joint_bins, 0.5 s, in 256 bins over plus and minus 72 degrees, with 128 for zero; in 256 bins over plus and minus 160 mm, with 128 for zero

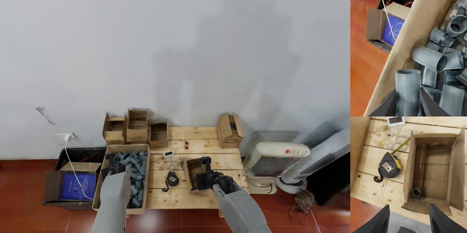R joints 13 -12 21 96 -26 -49 -7, 425 -67 226, 42 31 -85, 24 -94 -23, 46. L joints 0 4 7 -65 13 40 -36, 476 421 128, 23 54 -81, 42 -80 -42, 26. Torso joints -30. Base. Camera 159 60 1084, 60 -1 -80, 0 -100 1

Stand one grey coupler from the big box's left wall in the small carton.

116 113 140 120 120 130 157 129 108 134 109 94 122 129 144 54 128 128 128 128
